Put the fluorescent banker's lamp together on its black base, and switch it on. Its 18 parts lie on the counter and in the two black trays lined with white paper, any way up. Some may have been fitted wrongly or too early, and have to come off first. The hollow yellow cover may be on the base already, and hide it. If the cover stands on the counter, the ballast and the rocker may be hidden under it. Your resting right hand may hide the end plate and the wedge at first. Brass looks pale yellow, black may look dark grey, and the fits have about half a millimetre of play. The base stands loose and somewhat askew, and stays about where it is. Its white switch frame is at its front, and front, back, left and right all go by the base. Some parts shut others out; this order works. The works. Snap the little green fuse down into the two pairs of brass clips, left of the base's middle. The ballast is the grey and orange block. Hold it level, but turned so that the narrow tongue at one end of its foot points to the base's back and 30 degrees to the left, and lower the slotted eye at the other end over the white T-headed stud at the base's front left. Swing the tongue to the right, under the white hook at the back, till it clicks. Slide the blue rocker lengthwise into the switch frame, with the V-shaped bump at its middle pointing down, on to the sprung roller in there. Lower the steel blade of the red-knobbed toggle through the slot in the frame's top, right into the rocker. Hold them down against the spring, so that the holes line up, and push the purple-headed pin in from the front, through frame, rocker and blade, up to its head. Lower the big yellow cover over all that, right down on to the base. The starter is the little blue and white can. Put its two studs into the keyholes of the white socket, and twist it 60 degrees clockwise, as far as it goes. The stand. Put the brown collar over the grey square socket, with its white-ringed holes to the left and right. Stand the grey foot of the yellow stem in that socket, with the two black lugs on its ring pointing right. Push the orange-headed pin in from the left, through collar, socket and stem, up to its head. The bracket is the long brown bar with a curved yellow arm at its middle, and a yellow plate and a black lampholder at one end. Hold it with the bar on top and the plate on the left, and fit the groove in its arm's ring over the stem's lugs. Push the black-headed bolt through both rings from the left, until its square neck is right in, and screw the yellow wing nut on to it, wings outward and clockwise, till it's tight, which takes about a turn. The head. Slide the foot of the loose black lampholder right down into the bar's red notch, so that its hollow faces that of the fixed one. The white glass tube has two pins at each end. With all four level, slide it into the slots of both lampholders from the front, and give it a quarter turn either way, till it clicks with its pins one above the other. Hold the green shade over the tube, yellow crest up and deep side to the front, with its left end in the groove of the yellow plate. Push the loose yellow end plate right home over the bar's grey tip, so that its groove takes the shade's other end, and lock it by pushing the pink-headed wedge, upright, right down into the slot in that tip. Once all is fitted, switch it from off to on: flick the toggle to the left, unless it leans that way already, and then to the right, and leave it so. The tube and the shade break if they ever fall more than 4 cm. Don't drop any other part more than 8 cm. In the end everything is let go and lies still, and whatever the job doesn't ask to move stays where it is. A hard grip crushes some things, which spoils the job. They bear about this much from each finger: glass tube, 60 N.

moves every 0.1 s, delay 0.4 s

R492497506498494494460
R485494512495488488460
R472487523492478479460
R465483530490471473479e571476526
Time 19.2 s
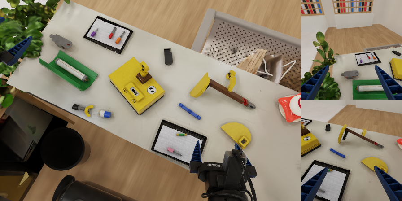C574 R550660265506556583600499494101e517648158 L410633339554528579583500444102e357648231

R460479534489467470491e583463541
R460481532488467468500
R460479534489467468500
R461479535489467469500e552433587
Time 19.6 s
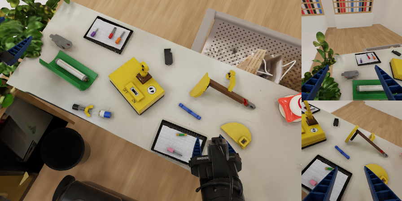C574 R540656273500563577594474522050e531644167 L410633339554528579583500444102e357648231

R462480537489467469500e540413589
R468481536489468467500
R465482539489466466500e492415589
R464482542489465464500e472417586
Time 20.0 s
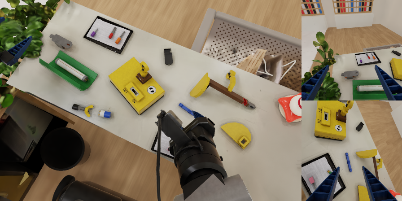C574 R523651285496577564555448565049e554626192 L410633339554528579583500444102e357648231

R464485546488464462500e455426581
R464487549488463462500e441439574
R472496547491469468500
R479506541493477476500
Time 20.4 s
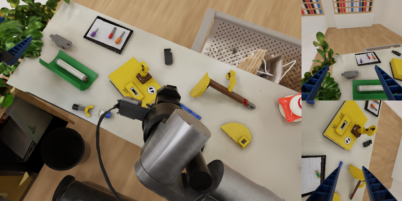C574 R510647296504586552502448586049e555599223 L410633339554528579583500444102e357648231

R488513529494485484500
R492512521496490489500e473487515
R498507511498496495500e486486506
R501500504
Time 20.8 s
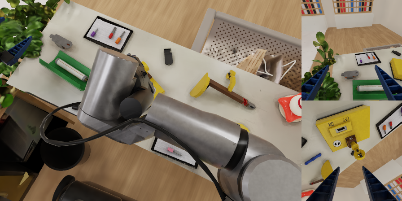C574 R498646314522587545444473579049e538582245 L410633339554528579583500444102e357648231

hold
hold
hold
R502509504500499500500
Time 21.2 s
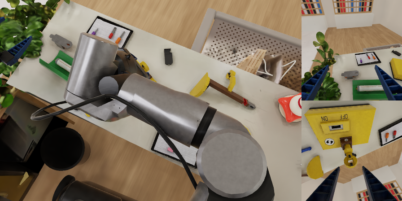C574 R496649319526586544436481575049e529580250 L410633339554528579583500444102e357648231

R504518507
R506522506
R504519505500499500500e496496501
R502511503e497492501
R504501501
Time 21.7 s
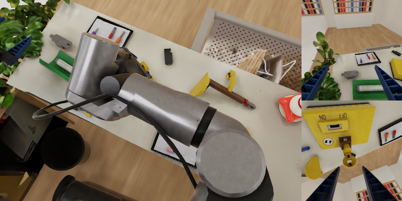C574 R496652321525586545435481574049e529580250 L410633339554528579583500444102e357648231

R502499501500500499460
R502499501500500499460
R501499500500500500464
R501500500500500500466
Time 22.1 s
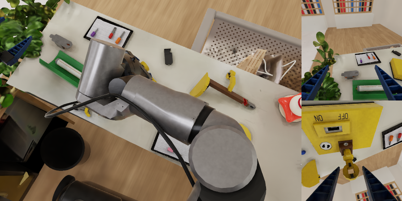C574 R497657322525586545435481573049e528581251 L410633339554528579583500444102e357648231

R501500500500500500466
R501500500500500500466
hold
hold
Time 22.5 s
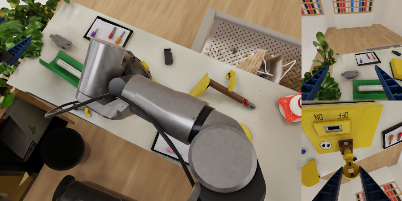C574 R497657322525586545435481573035e528580251 L410633339554528579583500444102e357648231

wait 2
R500495500
R500490500
R501485500 L510503498503506504460
R501484501e496480498 L519507495506513509460
R500484501e495477498 L533513491510522515460
R501483501 L542516489514528520479
R501484501 L546517489516530522491
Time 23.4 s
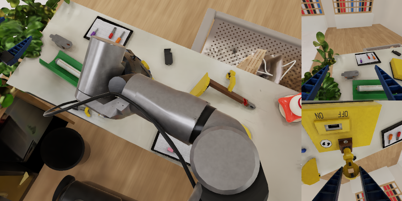C574 R497654322525586545434481573035e528578250 L411633338556527578581503441089e356647232

R500484501 L545516489518530523500
R500485499500501501490e497484496 L544516489520529523500
R499487498500502503490e499484495 L544516489521529522500
R500499490501508510490 L543515489522529522500
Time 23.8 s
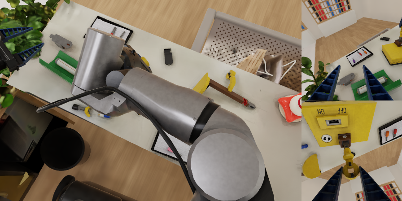C574 R498649322525586544434481573035e528572249 L427639334574532559549535420049e352642239

R498512480500513518490 L541514490523529522500
R498524469499519528490 L540514491524528522500
R497530461498523534490 L539513491524528521500
R499533457497524536490 L539513490525528521500
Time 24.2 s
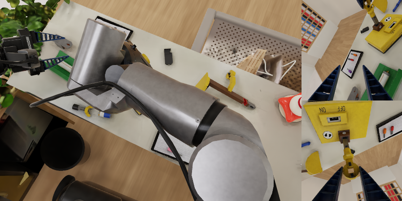C574 R498645321522587544440477577035e531569246 L444646330581544538497568427048e353637253

R497534455497524536490 L538513491525527521500
R492542448495523537490 L537512491525527521500
R500500500500500500490 L500500500500500500500
R500500500500500500490 L500500500500500500500
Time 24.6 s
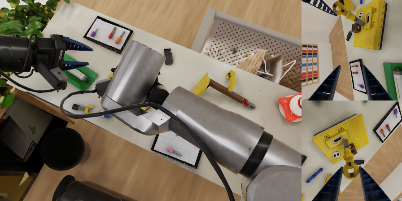C574 R499652310495590543483457589035e545574236 L460652326577559523450579465048e359631267

R486485513505501505490 L499507502506505505500
R498504495499502504490 L509500497504505503500
hold
hold
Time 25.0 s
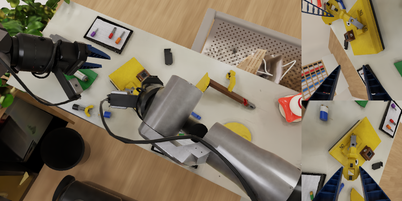C574 R497655305482588544502455589035e555578227 L465655326572566521435575485048e365628275

hold
hold
R498505489495500505490 L507503498503506506500
R498510479489499510490 L515505497506513511500
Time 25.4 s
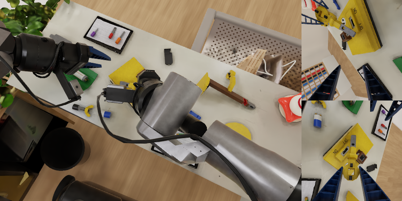C574 R497657304480587544505456590035e555578227 L467655325571567520433574491048e367627276

R502520466484501519490 L528506495512523518500
R501527457480503526490 L536509494516529525500
R505538456483507529490 L541509493518532527500e565457533
R505543461488510530490 L541508493517533527500e570453524
R507545469491510522490e510544468 L536509495516531527500
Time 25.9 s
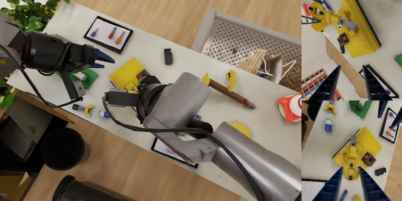C574 R495660295465589531508470595035e558582223 L472658324563577514422562510048e376622282

R507542479494508514490e503539477 L535507494515529525500
R501529490498504508490 L526505496512520517500
R500522496499502503490 L518502498508513511500e534476495
R499509500 L506502500504506506500e515482498
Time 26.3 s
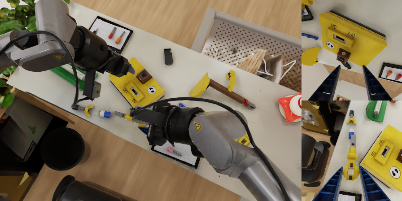C574 R497676280436574519524495597035e563594212 L488663321534593511422521558048e400609291

R499503500 L502499502502502502500
hold
hold
R500500501500500500514
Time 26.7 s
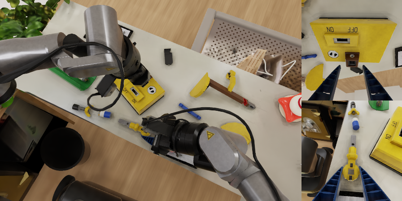C574 R497685277432570520527499596035e564602208 L495664320519597517434500575048e417601290

R500500501500500500511
R499499501500500500510
R499499500
hold
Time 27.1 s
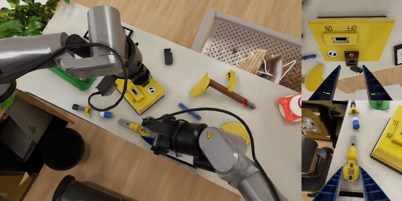C574 R497685277432570520527499596035e563603208 L495665320519597517434499575048e418599290

hold
hold
hold
hold
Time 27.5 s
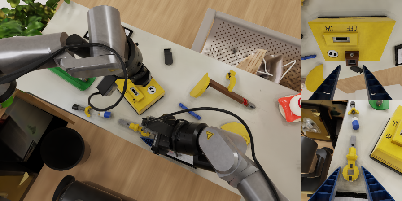C574 R497685277432570520527499596044e563603208 L495665320519597517434500575048e418600290

hold
L502509501
L504518503
L503522502
L502520501e503500499
L501512500e501496500
L499503502
L500499501501499500460
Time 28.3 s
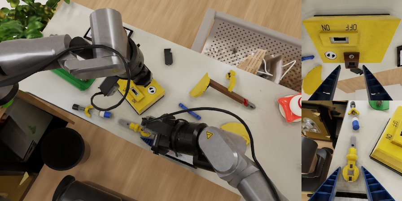C574 R497685277432570520527498596044e563603208 L496669322519597517434500575048e419601290

L500500500501500500460
L500500500500500500466
L500500500500500500469
L500500500500500500469
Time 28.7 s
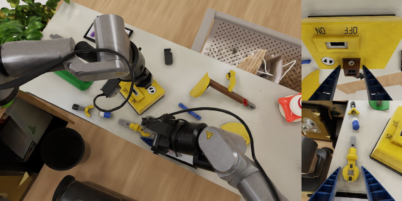C574 R497685277432570520527499596044e563603208 L497673322519597517434499575035e420601290

L500500500500500500469
L500500500
hold
hold
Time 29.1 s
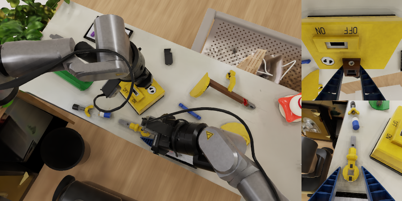C574 R497685277432570520527499596044e563603208 L497673322519597517434499575033e420600290

hold
L500494500
L500489500
L500485500
L500485500
L497485502500497500490e498482503
L494485504500494500490e497479503
R508493498 L479484517500482501490
R515485495 L467484524498470501490
